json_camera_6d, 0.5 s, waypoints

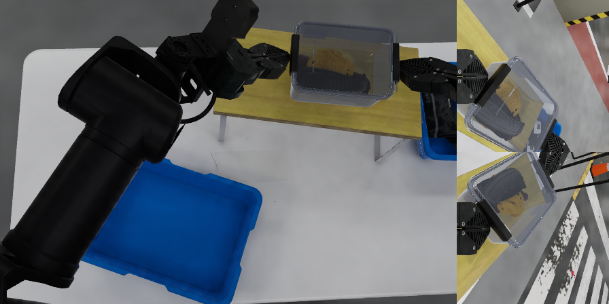R 304 -141 693, -60 -36 71, 70 -67 26, 0. L 89 -159 695, 64 -24 73, 57 78 -24, 0. Camera 869, 4 -33 -94
{"right": {"position": [0.304, -0.141, 0.693], "rotation": [-0.387, -0.651, -0.653, 0.696, -0.670, 0.256], "gripper": 0.000}, "left": {"position": [0.089, -0.159, 0.695], "rotation": [0.517, -0.574, -0.635, 0.572, 0.783, -0.242], "gripper": 0.000}}

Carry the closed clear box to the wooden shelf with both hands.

{"right": {"position": [0.279, -0.160, 0.723], "rotation": [-0.372, -0.659, -0.654, 0.709, -0.656, 0.259], "gripper": 0.000}, "left": {"position": [0.086, -0.180, 0.721], "rotation": [0.497, -0.582, -0.644, 0.587, 0.772, -0.244], "gripper": 0.000}}
